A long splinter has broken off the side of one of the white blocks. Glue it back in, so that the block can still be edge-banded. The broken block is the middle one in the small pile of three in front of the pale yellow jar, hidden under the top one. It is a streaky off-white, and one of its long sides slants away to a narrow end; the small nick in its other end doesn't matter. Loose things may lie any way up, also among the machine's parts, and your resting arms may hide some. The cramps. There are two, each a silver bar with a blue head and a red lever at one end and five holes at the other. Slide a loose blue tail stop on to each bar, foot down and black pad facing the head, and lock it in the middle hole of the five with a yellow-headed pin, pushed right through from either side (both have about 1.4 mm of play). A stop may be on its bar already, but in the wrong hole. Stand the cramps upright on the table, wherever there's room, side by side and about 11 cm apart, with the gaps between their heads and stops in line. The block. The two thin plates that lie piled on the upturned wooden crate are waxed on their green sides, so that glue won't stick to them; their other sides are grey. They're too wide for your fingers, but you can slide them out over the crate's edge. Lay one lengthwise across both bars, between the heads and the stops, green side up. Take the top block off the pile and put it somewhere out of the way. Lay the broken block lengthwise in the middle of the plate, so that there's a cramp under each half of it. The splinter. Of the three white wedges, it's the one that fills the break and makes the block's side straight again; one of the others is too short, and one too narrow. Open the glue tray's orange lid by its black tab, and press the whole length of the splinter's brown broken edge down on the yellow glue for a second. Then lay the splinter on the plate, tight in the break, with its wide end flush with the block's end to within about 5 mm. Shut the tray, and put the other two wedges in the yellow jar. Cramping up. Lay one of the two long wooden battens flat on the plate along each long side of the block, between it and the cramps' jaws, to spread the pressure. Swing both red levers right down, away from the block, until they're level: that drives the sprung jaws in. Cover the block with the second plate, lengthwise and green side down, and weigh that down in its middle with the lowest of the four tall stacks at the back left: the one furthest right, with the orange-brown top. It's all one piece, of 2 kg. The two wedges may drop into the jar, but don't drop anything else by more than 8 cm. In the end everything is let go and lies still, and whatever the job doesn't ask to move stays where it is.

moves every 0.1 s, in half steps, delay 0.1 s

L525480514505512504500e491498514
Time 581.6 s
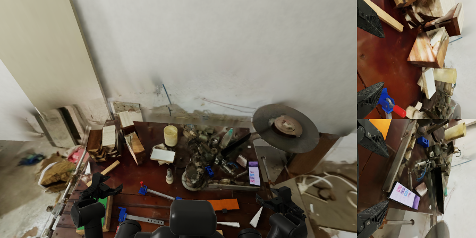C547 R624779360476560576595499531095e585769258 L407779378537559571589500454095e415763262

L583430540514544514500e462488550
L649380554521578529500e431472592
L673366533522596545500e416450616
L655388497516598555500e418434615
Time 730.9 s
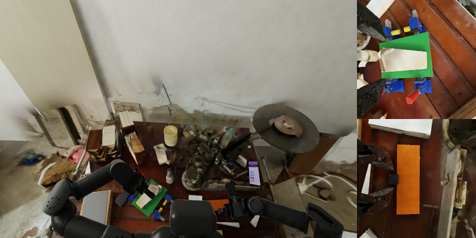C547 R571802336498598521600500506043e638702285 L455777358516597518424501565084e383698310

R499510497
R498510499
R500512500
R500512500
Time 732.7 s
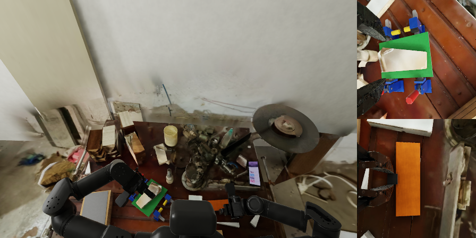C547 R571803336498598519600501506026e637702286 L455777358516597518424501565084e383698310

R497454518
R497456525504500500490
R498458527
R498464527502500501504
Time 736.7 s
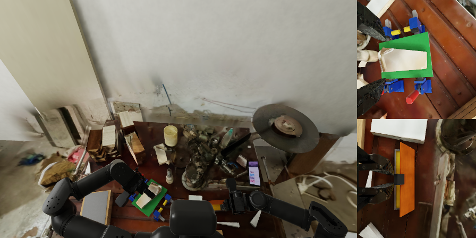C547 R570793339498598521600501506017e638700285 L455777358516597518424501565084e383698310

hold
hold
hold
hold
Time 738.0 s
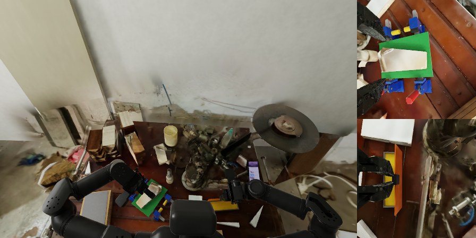C547 R570788350498598520600501506013e635697293 L455777358516597518424501565084e383698310

R497492531
R498492529
R496494526
R497496520
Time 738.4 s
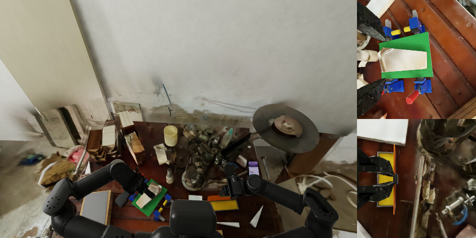C547 R569787355498598520600501506013e634696297 L455777358516597518424501565084e383698310

R499458497
R500420478
R501438492
R501476503
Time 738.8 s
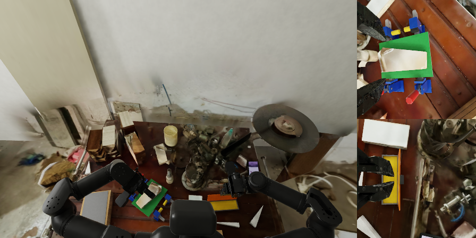C547 R569778354498598519600501506013e635695295 L455777358516597518424501565084e383698310

hold
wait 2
R524498488498504499500e509506476
R567500463496510500500e521514429
R580502453496512500500e522516414
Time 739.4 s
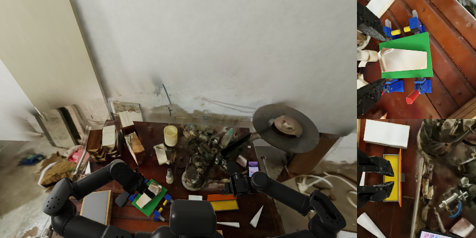C547 R573776352499598519600501505013e636694292 L455777358516597518424501565084e383698310

R547502471498508499500e511510449
R512502492
hold
hold
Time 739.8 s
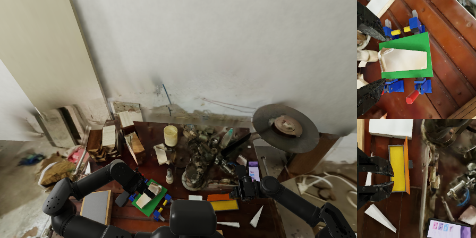C547 R581776348500598518600500501013e638696282 L455777358516597518424501565084e383698310

hold
R519512496495512502500e502504488
R570542486486544510500e507512453
R638578462478578513500e508514411
R690596428475596510500e504506386
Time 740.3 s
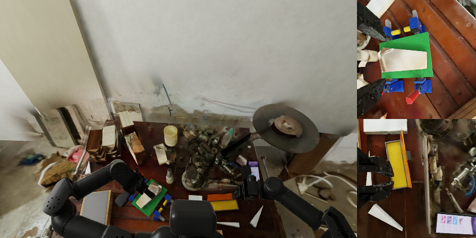C547 R589781347498599513598504481013e639697277 L455777358516597518424501565084e383698310

R694588404475590503500e498494392
R643558417483562500500e495490428
R564526456492528499500e497494467
R515506489498508499500
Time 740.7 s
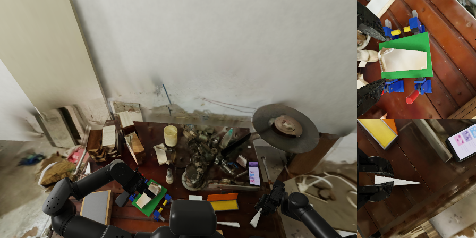C547 R620795333499600501576501435013e639697260 L455777358516597518424501565084e383698310

hold
hold
hold
R499512497500500500527
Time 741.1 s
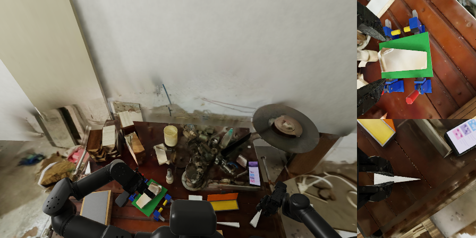C547 R621796332499600500575501434013e639697259 L455777358516597518424501565084e383698310

R499524497500500500527
R496532499499500502521
R499530497497500501508
R499530497
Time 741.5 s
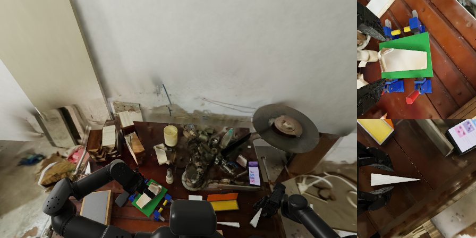C547 R621800332499600501575501434037e639697260 L455777358516597518424501565084e383698310

R498530499
R499526497
R501522498
R501522498
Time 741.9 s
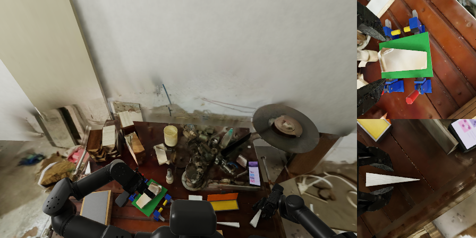C547 R621805332499600500575501434038e639698262 L455777358516597518424501565084e383698310

R501516498500500500461
R501508498500500500461
R501502498500500500471
R501502498500500500481
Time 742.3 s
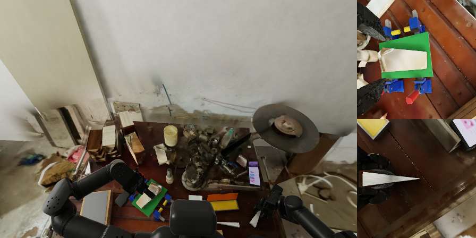C547 R621807332499600500575501434020e639698263 L455777358516597518424501565084e383698310

R501502498500500500481
R501502498500500500481
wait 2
R500486500
R500474500
R499440504
R500416504
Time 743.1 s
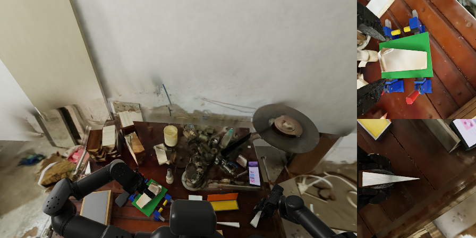C547 R621804331499600499575500434020e639698262 L455777358516597518424501565084e383698310

R503442510
R503478510
R499496502
hold
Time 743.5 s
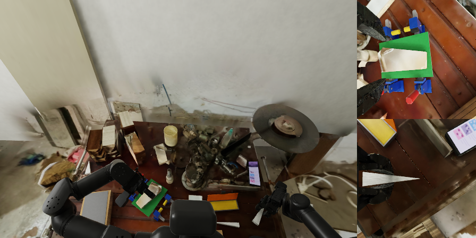C547 R621795332499600500575501434020e638697257 L455777358516597518424501565084e383698310

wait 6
R496496500506500502490e497500484
R485488501521500508490e489500444
R461476502541500516490e474506398
R433460507553502524490e458520369
R407448514558500528490e443538367
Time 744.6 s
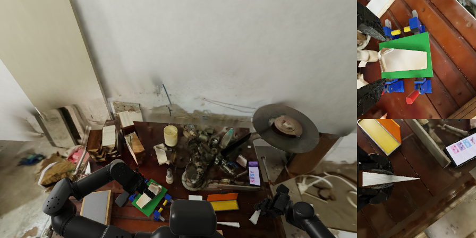C547 R615791333491597520575520437020e635698246 L455777358516597518424501565084e383698310

R404444522552498526490e441548390
R429456518535500520490e456540430
R470478510516502508490e479520471
R492494503
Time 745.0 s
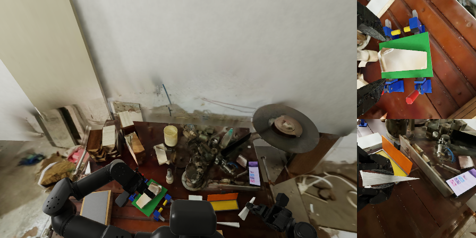C547 R599782336477585548570548448020e626704227 L455777358516597518424501565084e383698310

hold
hold
hold
R490508498502504507490e496500494
R463524497506514524490e484504479
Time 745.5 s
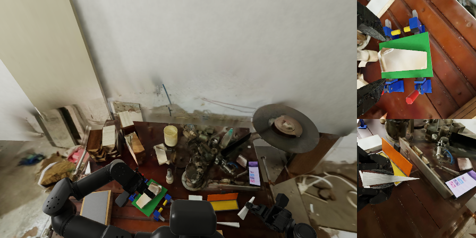C547 R598782337476584549569550448020e625705225 L455777358516597518424501565084e383698310

R433540490512528541490e470504461
R421542483516538549490e456504447
R429530478518544548490e450500445
R449514481518540537490e454496453
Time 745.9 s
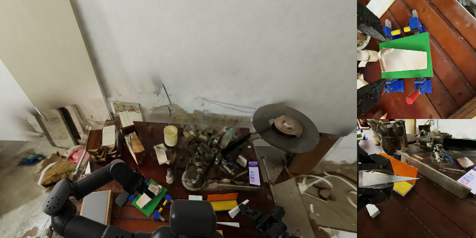C547 R587787337468569565541572444020e620706219 L455777358516597518424501565084e383698310

R470508482510526523490e467496468
R485504488502512511490e486498486
R498502495
hold
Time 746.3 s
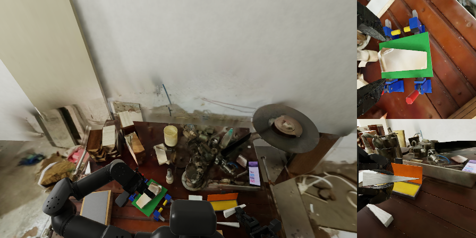C547 R582788335470559575521580444020e614706213 L455777358516597518424501565084e383699310

hold
hold
L508500497499500497500e500502500
L528500487495498492500e501504503
L556500470487492482500e501506503
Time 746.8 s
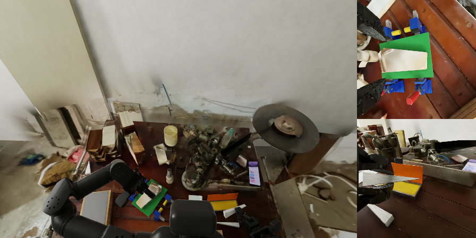C547 R582788335470559575520580444020e614706213 L456777357518597517424502565084e383699310

L582498454480488473500e502510505
L600492444474486467500e502514505
L613484438469480463500e505518508
L620474436463474462500e505520508
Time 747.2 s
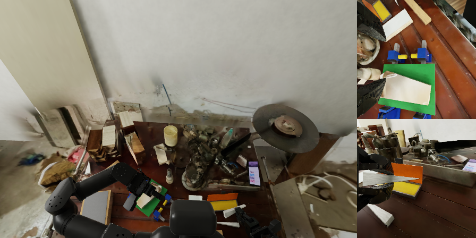C547 R582788335470559575520580444020e614706213 L474775348537593506421528554084e383701311

L620466436457470462500e507524511
L615460445452466463500e507526509
L605460454447462465500e506528507
L593466464445460471500e508530507
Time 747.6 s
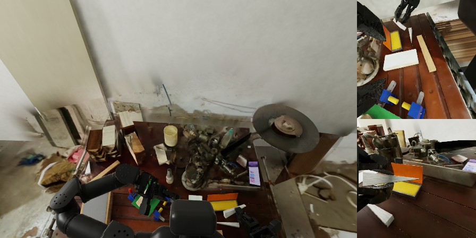C547 R582788335470559575520580444020e614706213 L499766337562578490424562520084e385705312

L581474473442458478500e508530507
L566484478442460484500e507530505
L551496483441462491500e507530503
L539510483442464495500e504530500
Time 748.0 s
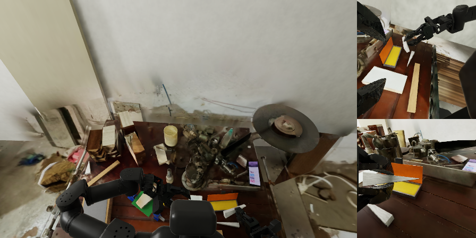C547 R582788335470559575520580444020e614706213 L514761333577562482436571470084e386711313

L529520481447466499500e503528497
L517528477452472503500e504526495
L512528475457478505500e503522497
L507528475466482506500e503518497
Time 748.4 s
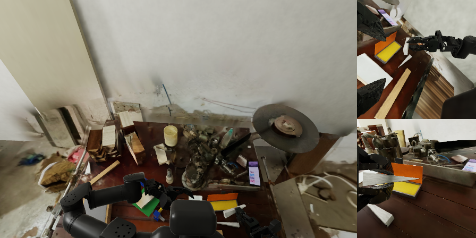C547 R582788335470559575520580444020e614706213 L519765330581555479448552432084e387716313

L504522478474488505500e503514497
L502512484486494503500e503510499
L502504494495498502500e502504501
hold
